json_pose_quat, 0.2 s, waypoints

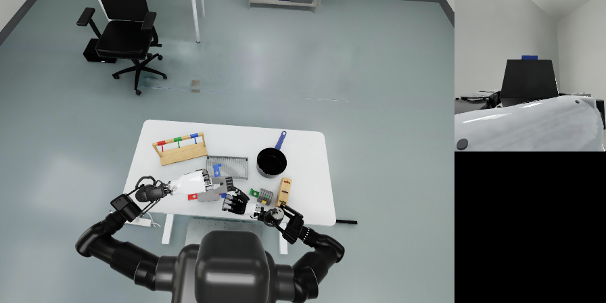R 321 19 243, 67 48 57, 4 74 -67, 59, tips -52 97 196, -54 188 184, -63 128 153, -84 130 144, -104 131 134. L 321 72 306, 11 -68 -72, -4 -73 68, 89, tips 38 96 193, 35 204 182, 56 130 159, 76 134 150, 96 137 141. Camera 67 10 1147, 43 2 -90, 7 -100 2
{"right": {"position": [0.321, 0.019, 0.243], "rotation": [0.873, -0.330, 0.328, -0.144], "gripper": 0.059, "thumb": [-0.052, 0.097, 0.196], "index": [-0.054, 0.188, 0.184], "middle": [-0.063, 0.128, 0.153], "ring": [-0.084, 0.130, 0.144], "little": [-0.104, 0.131, 0.134]}, "left": {"position": [0.321, 0.072, 0.306], "rotation": [0.369, 0.928, 0.003, 0.059], "gripper": 0.089, "thumb": [0.038, 0.096, 0.193], "index": [0.035, 0.204, 0.182], "middle": [0.056, 0.130, 0.159], "ring": [0.076, 0.134, 0.150], "little": [0.096, 0.137, 0.141]}}

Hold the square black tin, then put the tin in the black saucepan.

{"right": {"rotation": [0.874, -0.328, 0.327, -0.145], "gripper": 0.014}, "left": {"position": [0.354, 0.089, 0.297], "rotation": [0.430, 0.899, 0.055, 0.063], "gripper": 0.093, "thumb": [0.038, 0.097, 0.193], "index": [0.035, 0.203, 0.183]}}
